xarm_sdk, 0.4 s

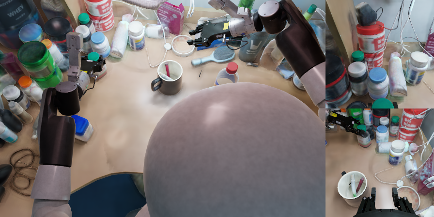R 598 -173 182, 37 77 -53, 90 -43 0, 33. L 653 170 106, 82 -31 -48, -36 -93 0, 42. Camera 22 83 968, 40 -11 -91, -25 -97 0
right.set_servo_cartesian([598.2, -172.6, 182.4, 179.8, -58.3, 64.7])
right.set_gripper_position(405)
left.set_servo_cartesian([653.5, 169.9, 106.0, 179.9, -61.4, -20.9])
left.set_gripper_position(509)

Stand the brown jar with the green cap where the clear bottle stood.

right.set_servo_cartesian([598.3, -172.6, 182.5, 179.8, -58.3, 64.7])
right.set_gripper_position(422)
left.set_servo_cartesian([617.7, 167.9, 140.1, 179.8, -61.5, -26.8])
left.set_gripper_position(325)
